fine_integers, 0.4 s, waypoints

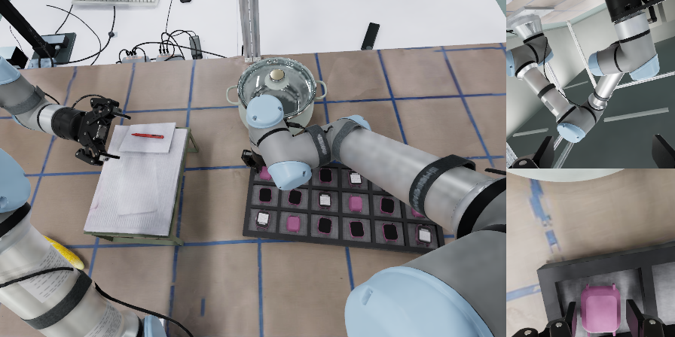R 518 -35 34, 1 -1 -100, -28 -96 0, 49. L 497 280 300, -36 -92 14, 88 -29 37, 88. Camera 178 -25 813, 41 4 -91, -2 -100 -5
51845,-3456,3357,31065,-4390,128,4887,49689,27990,30045,14339,6189,-12694,8800

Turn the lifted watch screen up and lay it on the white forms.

51857,-3535,3227,31073,-4404,132,1930,49687,27990,30046,14333,6195,-12683,8800
